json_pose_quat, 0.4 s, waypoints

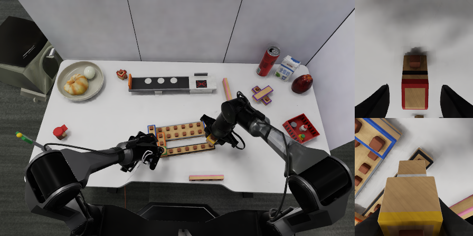R 270 -109 112, -3 15 -99, -63 -77 -10, 31. L 215 201 71, 16 48 -86, -95 31 0, 49. Camera 2 0 859, 42 3 -91, 4 -100 -1
{"right": {"position": [0.270, -0.109, 0.112], "rotation": [0.066, -0.941, 0.330, 0.042], "gripper": 0.031}, "left": {"position": [0.215, 0.201, 0.071], "rotation": [0.210, -0.566, 0.782, 0.152], "gripper": 0.049}}

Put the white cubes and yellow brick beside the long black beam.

{"right": {"position": [0.263, -0.061, 0.114], "rotation": [0.106, -0.863, 0.487, 0.087], "gripper": 0.000}, "left": {"gripper": 0.050}}
